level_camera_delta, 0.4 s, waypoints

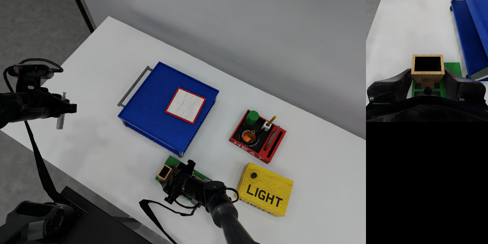R -47 785 142, -60 71 37, 52 0 85, 52. L -307 535 283, 10 86 51, -99 3 14, 7. Camera 835, 0 92 39, 100 0 0

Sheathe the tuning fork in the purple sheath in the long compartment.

R523463485512484492499 L500500500500500500493
